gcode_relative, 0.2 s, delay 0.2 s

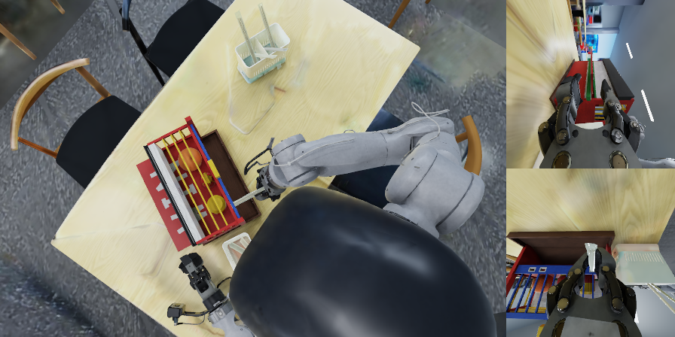R 250 -114 92, 15 29 -94, -90 44 0, 11. L 299 155 98, 95 -30 -1, 1 0 100, 33. Camera 196 -3 1179, 10 -13 -99, -80 -60 0

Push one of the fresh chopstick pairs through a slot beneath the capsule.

T1 G91 G1 X4.1 Y6.9 Z-0.6 A-0.1 B-0.1 C0.1 S9.0
T2 G91 G1 X0.0 Y0.0 Z0.0 A0.0 B0.0 C0.0 S32.6
